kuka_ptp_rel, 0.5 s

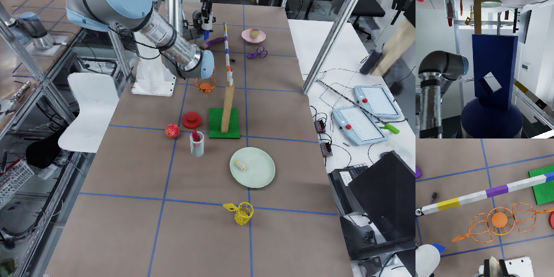R joints 29 -16 109 -142 109 79, 331 40 412, 0 -1 -100, -20 -98 1, 17. L joints -18 -102 -87 -233 -80 171, 323 191 326, 30 -89 34, 95 31 0, 65. Camera 406 -1129 996, -2 57 -82, 100 7 2

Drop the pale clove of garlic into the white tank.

R: PTP_REL {A1 -4.60, A2 7.06, A3 -16.10, A4 10.05, A5 -3.08, A6 3.58}
R: GRIP(0.4)
L: GRIP(24.6)
